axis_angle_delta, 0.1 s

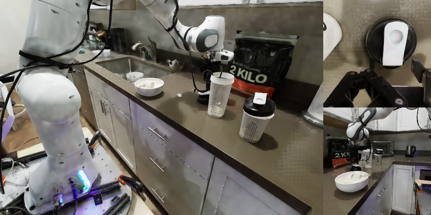R 679 -66 53, 10 -5 -99, 44 90 0, 65. Camera -23 -491 408, 56 66 -50, 76 -65 0

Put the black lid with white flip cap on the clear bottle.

position: 0.0 -0.1 -0.9; rotation: -0.19 -0.98 0.09 1.4; gripper: 6.5
